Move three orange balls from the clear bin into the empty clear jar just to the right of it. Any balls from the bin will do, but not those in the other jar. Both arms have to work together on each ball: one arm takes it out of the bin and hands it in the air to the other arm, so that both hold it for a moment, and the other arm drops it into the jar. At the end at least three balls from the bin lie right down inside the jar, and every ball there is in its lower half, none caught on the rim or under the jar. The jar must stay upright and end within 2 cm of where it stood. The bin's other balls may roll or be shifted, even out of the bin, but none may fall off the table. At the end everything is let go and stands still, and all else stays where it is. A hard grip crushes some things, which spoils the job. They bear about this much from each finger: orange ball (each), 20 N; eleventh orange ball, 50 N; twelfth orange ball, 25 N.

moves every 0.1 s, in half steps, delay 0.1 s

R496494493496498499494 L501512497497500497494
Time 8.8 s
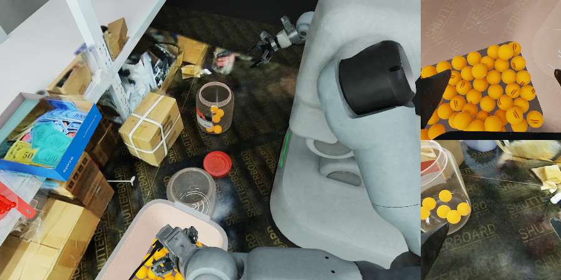C555 R542698504420559493492502600102e665612458 L468696296457583536567503574101e589620261

R489488487494496500494 L503522497494500496494
R475474470487490500488 L508548491490500491488
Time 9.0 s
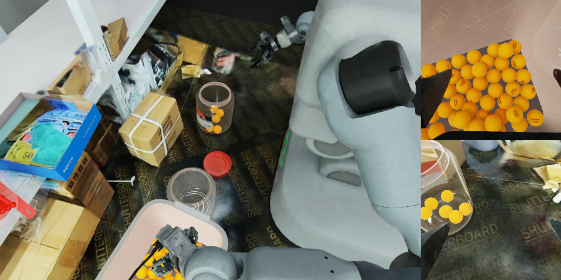C555 R542697502420559490491504600097e665612459 L468698296458584535567503574097e588620261

R462462456479486501488 L513572487486500484488
R449448443473482503488 L515594482480502479488
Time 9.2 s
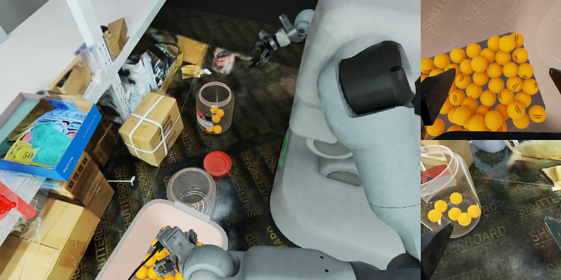C555 R538694498421558482487512598089e663611462 L470705294463588530567503574088e585620260

R446444434469480502488 L515606482478502478488e434504484
R450448439471480501488 L518602483480500477488e435508490
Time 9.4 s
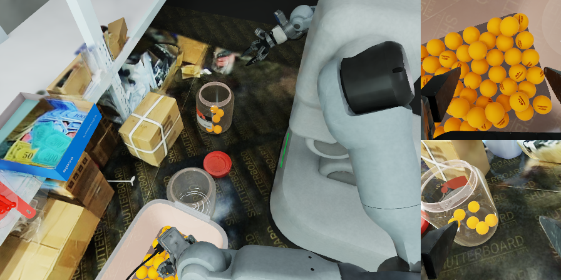C555 R533688491422555470480524595081e661611467 L471716292470593523568504573081e579621258

R454454446475482500488 L518592485482502479488
R464466457481486500488 L510574486484502484488
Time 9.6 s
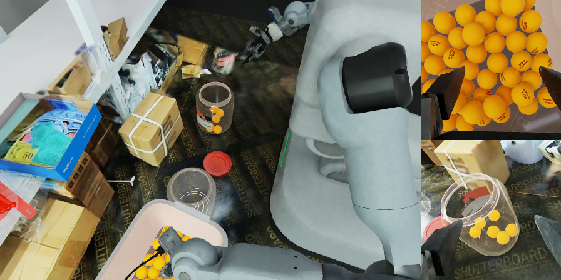C555 R528683485424551460474533591073e657611472 L473725291477596517569504572072e571620256

R472474467485490501488 L508560487487500487488
R482484479489494499488 L511542484488502489488e426452468
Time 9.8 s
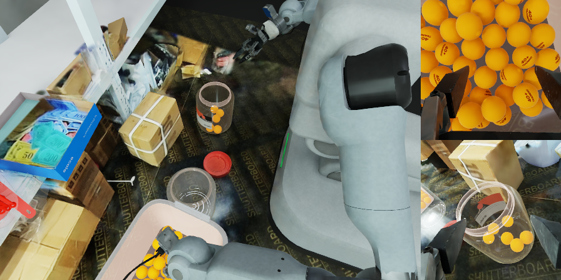C555 R525680482426549454470537588065e655612474 L472731290480597513569504573064e563616253

R487490487494496500489 L514528491493502492488e458476487
R494496494496498499493 L505512496497500497488
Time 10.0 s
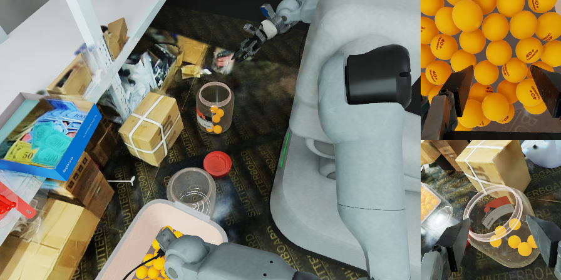C555 R524679480427548452469539587057e654612475 L474734289484598511569504572056e558613251

L501504497498500501491
L499502498500500500495
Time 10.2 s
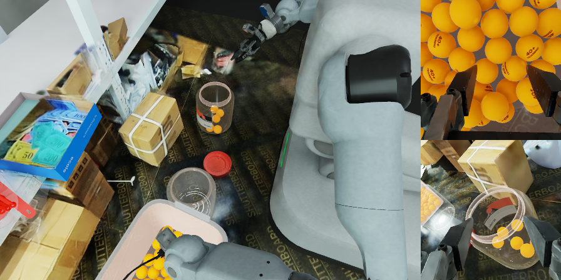C555 R524679480427548451469540586054e654612476 L474734289483598510569504572049e557612251

hold
hold
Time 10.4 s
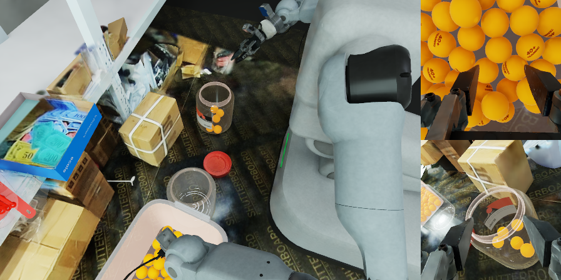C555 R524679480427548451469540586054e654612476 L474734289484598510569504572047e557612251

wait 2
L498512501
L494522502
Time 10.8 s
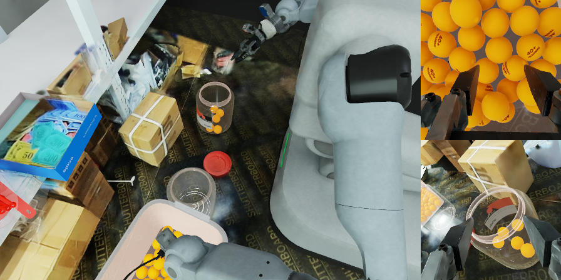C555 R524679480427547451469540586054e653612476 L473735289484598510569504572047e556613251

L496540506
L494552508e476524517
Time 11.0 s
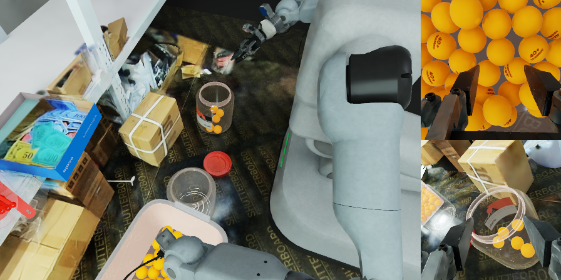C555 R524679480427547451469540586054e653612476 L473738289483598510569504572047e555615252

L496552506e474520515
L494546502
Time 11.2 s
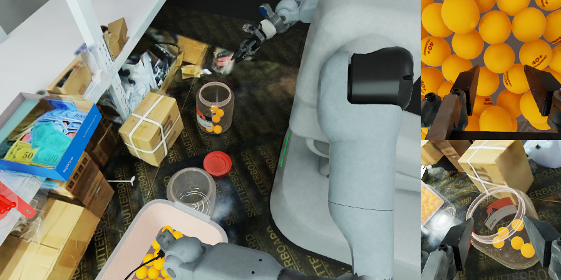C555 R524679480427547451469540586054e653612476 L472744290484598511569504572047e553617254

L492538503
L497536503
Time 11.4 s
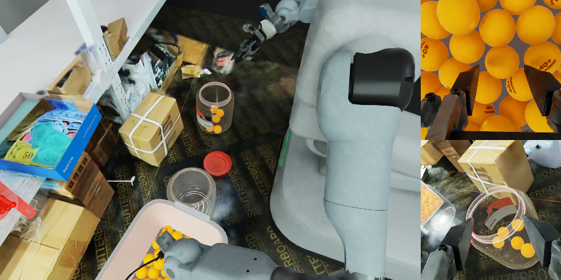C555 R524679480427547451469540586054e653612476 L471747291484598510569504572047e551619255

L496528501
L499522503e485504505
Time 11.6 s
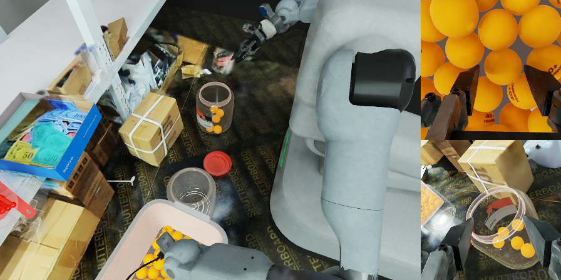C555 R524679480427547451469540586054e653612476 L471750290484598510569504572047e550621257

L499514503498500501494e484498501
L499510498498502501494
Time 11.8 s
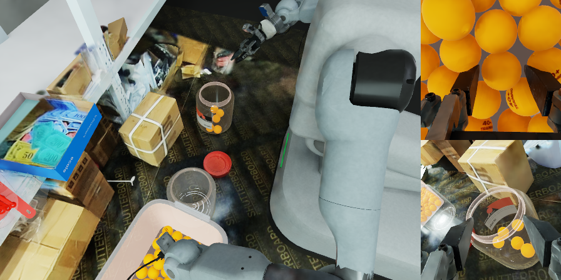C555 R524679480427547451469540586054e653612476 L471752291483598510569504572045e549621257

L500504500500502500488
L501502497500500500490
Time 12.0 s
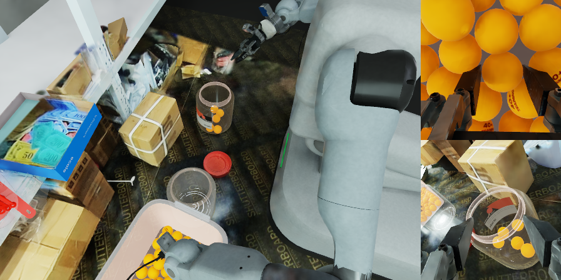C555 R524679480427547451469540586054e653612476 L471752291483598510570504572039e549621257

L500500500500500500494
hold
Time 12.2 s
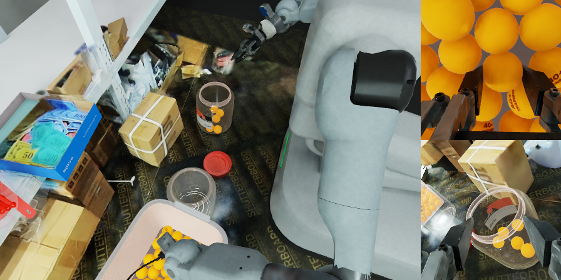C555 R524679480427547451469540586054e653612476 L471752291483598510570504572037e549621257

hold
R494498487 L500492500501502502500
R485498475500498500500 L501484502503504503506
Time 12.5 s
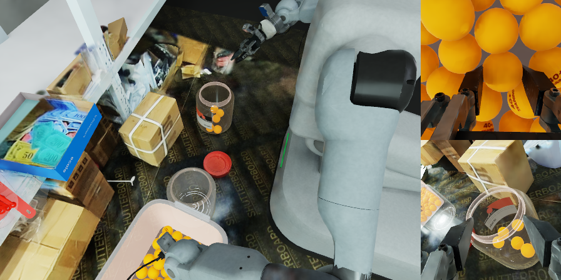C555 R524679480427548451469540586054e653612476 L471752291483598510570504571037e549621257

R464496443496494499500 L499464504510508509500
R448494421494494496500 L501446508513510513500
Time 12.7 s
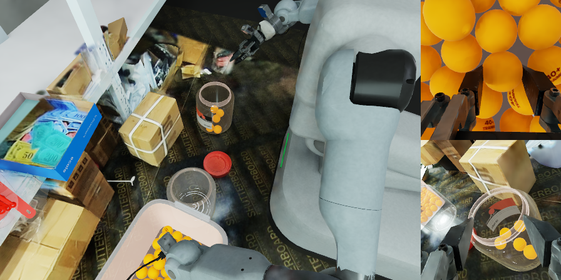C555 R521679475428548450468542585054e652614476 L470749292480597514572504570037e550617254

R436490399494492496500 L505426509518516515500
R430488386492492496500 L503412516522520520500e513406451
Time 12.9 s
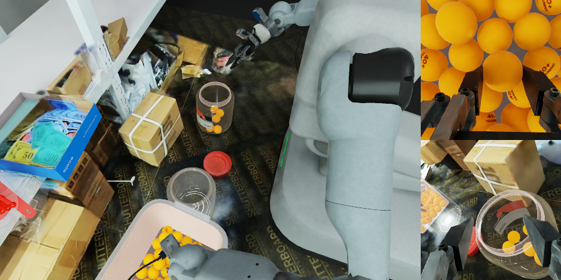C555 R514679466430549447468544584054e649617477 L470741293476595522575504566037e552610250

R426488381492492496500 L506406511522520522500
R426486381493490498500e443532524 L509406514522522522500
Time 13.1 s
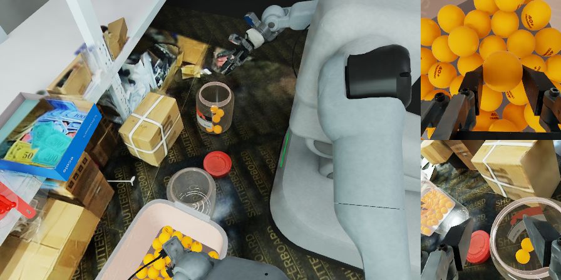C555 R507679455433549445467547582054e644621478 L470731294469590532579506561037e553600246

R430486380492490496500e436526528 L511406513522522522500
R441492381494490494500 L509404514524522521500
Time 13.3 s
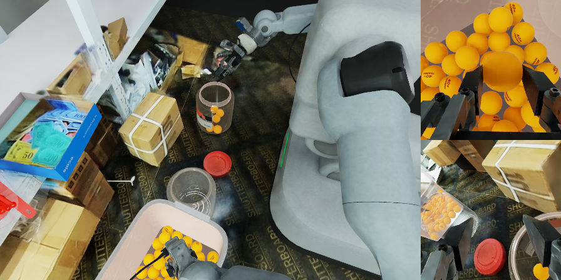C555 R500678443435549441466550580054e638625479 L470721296464583542583508555037e553591243

R444490373494490494500 L512406517524522521500
R448488372496488493500e423546498 L511408520522520522500e555478494
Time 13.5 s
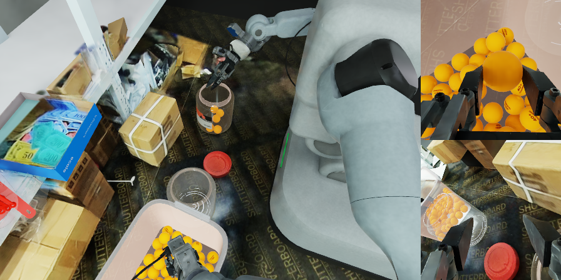C555 R494678431439549438465553577054e631630479 L471711298462576553587510548037e556585241

R455488372497488492500e414520527 L510412530523520524500e563500500
R463490371497488492500 L507414540525520523500
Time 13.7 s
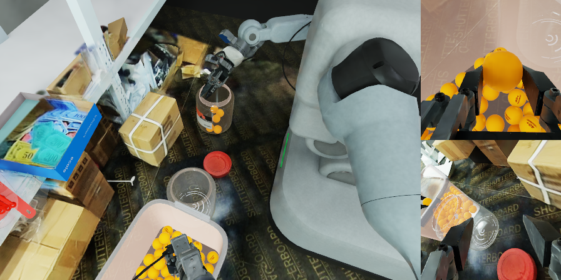C555 R489677418442550436464556575054e622633480 L472701301460568562590514542037e561584241

R474494367499486490500 L508422556524518521500
R479494363499486490500e387498534 L512432566522518522500
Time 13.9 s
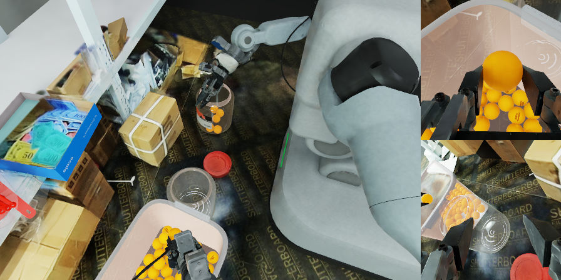C555 R486677405447552433464558573054e612633484 L472693307460558570591518538037e565585241

R488496365501484489500 L519454582519516519500
R492498365502484489500 L518470591516514516500e523544511
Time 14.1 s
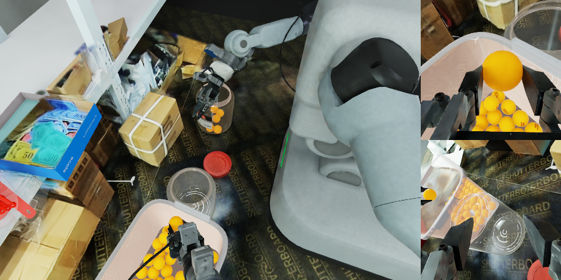C555 R485677391453554430463560571054e601634485 L474688314460551576592522533037e567587242

R494496365502484487500e377504491 L522480596515512512500e524554515
R498500368502484487500e373502482 L517484594515510512500
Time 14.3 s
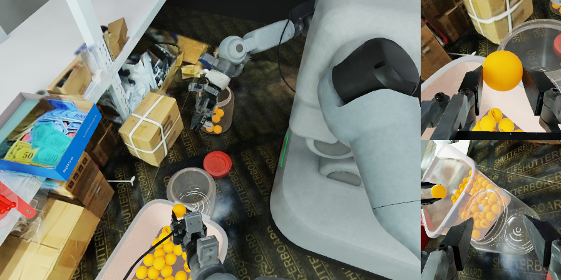C555 R485677377460557428463562569054e589635484 L477686324462545581592525530037e569591243

R495500379503486490500 L515488582512508511500
R496502387503488490500 L513492570511508507500
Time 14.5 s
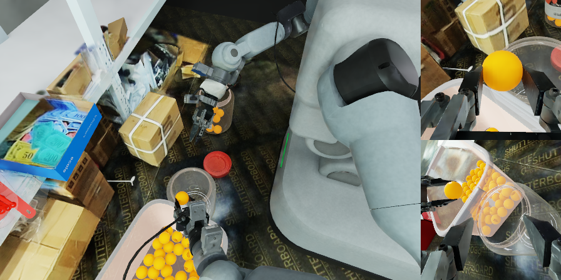C555 R484677364466559427462563568054e578636481 L478685332463540584592527528037e569595244

R496500408501490491500e414500464 L510494556508506506500e518546517
R497502429502492493500e427492472 L507494544506504506500e525546519
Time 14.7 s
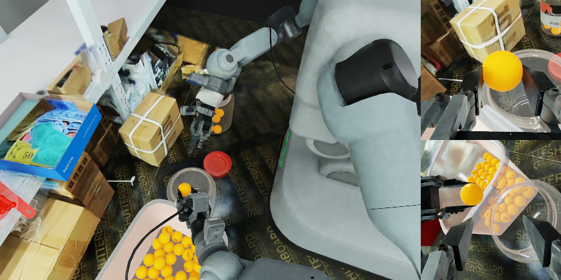C555 R484676354471560425462564566054e569637477 L479684338464537586592529526037e570599245

R496504457503496495500 L504496530
R498500469 L503496520
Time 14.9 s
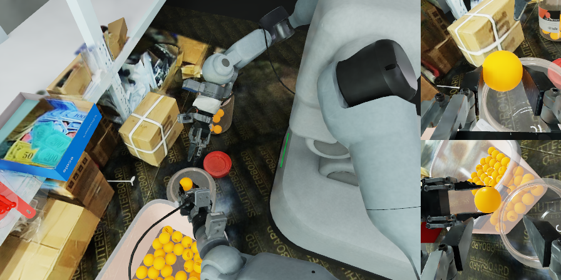C555 R484677349474561425462565566054e564636474 L480684341464535587592529526037e572602247

R496500489e476486504 L501498510
R498500494e480482509 L501500504e508510506
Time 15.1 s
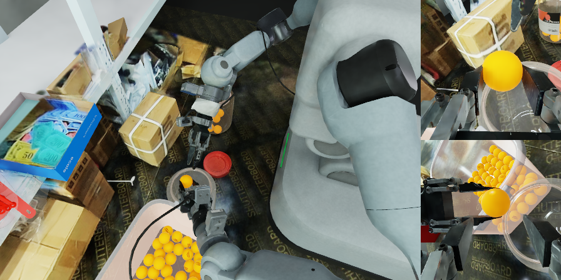C555 R484677347474561425462565566054e561635474 L480684342464535587592529526037e572603247

R497502503 Le506510506
hold
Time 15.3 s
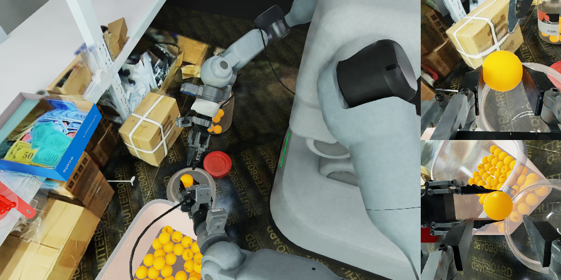C555 R484677347474561425462564566054e560634475 L480684343464535587592529526037e573603247

hold
hold
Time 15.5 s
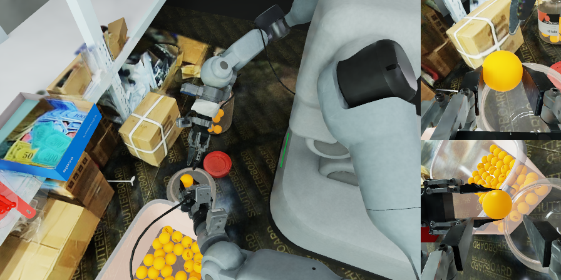C555 R484677347474561426462564566054e560634475 L480684342464535587592529526037e573604247

hold
R497506491
R492512482
R488520472e461484492
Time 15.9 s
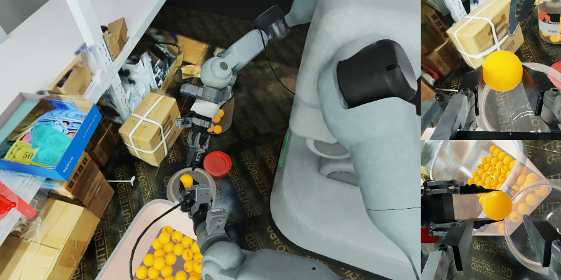C555 R483678346474561425462564566054e559634474 L480684342464535587592529526037e573604247

R488526470e453478493
R488528477
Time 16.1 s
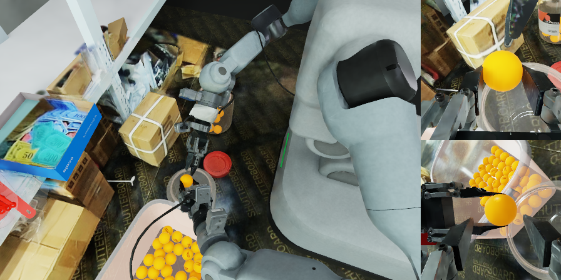C555 R481680342473561425462565566054e555633473 L480684342464535587592529526037e573604247

R492524477
R492518482e466480494
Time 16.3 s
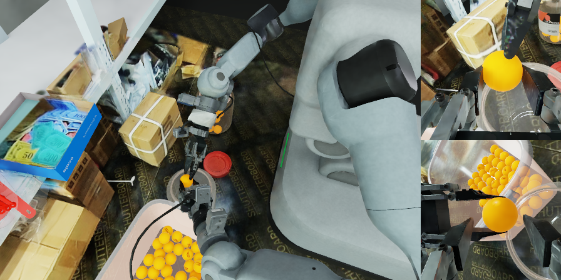C555 R481682340474561425462564566054e552632472 L480684342464535587592529526037e573604247

R494516483e462472500
R496512493502500499494
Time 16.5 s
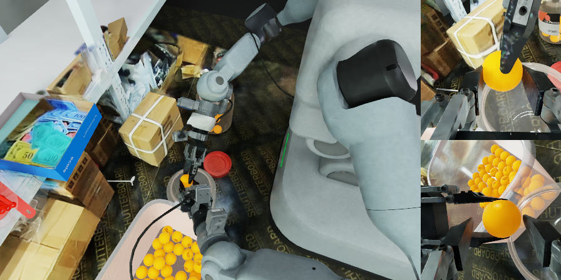C555 R480684338473561425462565566054e550630471 L480684342464535587592529526037e573604247

R500508494499500498494
R499504496500500500488e484484501
